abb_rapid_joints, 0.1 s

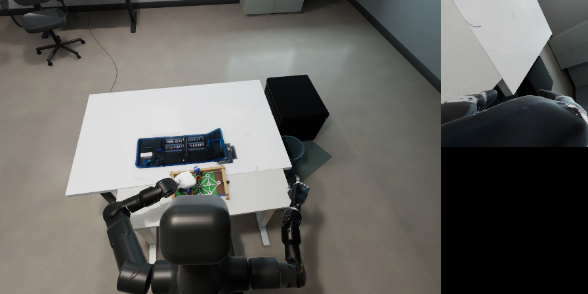R joints -3 -31 -8 -3 -37 20 -11, 452 -461 139, 89 17 -41, 45 -45 77, 46, tips -34 82 169, -36 147 180, -33 94 115, -52 94 112, -70 99 108. L joints -55 39 -54 -16 39 9 -52, 431 85 110, 2 2 -100, 62 -78 0, 30, tips 3 88 164, 5 142 177, 14 99 111, 32 102 111, 50 107 111. Camera -87 -48 1237, 57 -3 -82, -3 -100 2
T_ROB_R: MoveAbsJ [-3.2,-31.4,-7.7,-3.4,-37.1,19.7,-11.0], vmax, fine, tool0;
T_ROB_R: g_MoveTo 46.0;
T_ROB_R: Set_thumb [-33.5,81.7,168.7];
T_ROB_R: Set_index [-36.4,147.0,179.5];
T_ROB_R: Set_middle [-33.2,93.8,115.3];
T_ROB_R: Set_ring [-51.8,94.4,112.5];
T_ROB_R: Set_little [-70.1,98.6,108.5];
T_ROB_L: MoveAbsJ [-55.0,38.6,-54.2,-16.0,39.0,9.0,-51.5], vmax, fine, tool0;
T_ROB_L: g_MoveTo 29.7;
T_ROB_L: Set_thumb [3.2,88.4,164.4];
T_ROB_L: Set_index [5.4,141.9,177.2];
T_ROB_L: Set_middle [13.5,99.0,111.3];
T_ROB_L: Set_ring [32.1,102.4,110.9];
T_ROB_L: Set_little [49.6,107.0,110.6];

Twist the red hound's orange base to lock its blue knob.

T_ROB_R: MoveAbsJ [-0.3,-32.4,-4.4,-9.7,-48.4,15.8,-3.3], vmax, fine, tool0;
T_ROB_R: g_MoveTo 52.2;
T_ROB_R: Set_thumb [-33.5,82.0,168.6];
T_ROB_R: Set_index [-36.4,146.5,179.5];
T_ROB_L: MoveAbsJ [-55.1,38.5,-54.4,-15.9,38.9,9.2,-52.1], vmax, fine, tool0;
T_ROB_L: g_MoveTo 20.6;
T_ROB_L: Set_thumb [3.2,88.2,164.4];
T_ROB_L: Set_index [5.4,142.1,177.2];
T_ROB_L: Set_little [49.5,107.0,110.5];
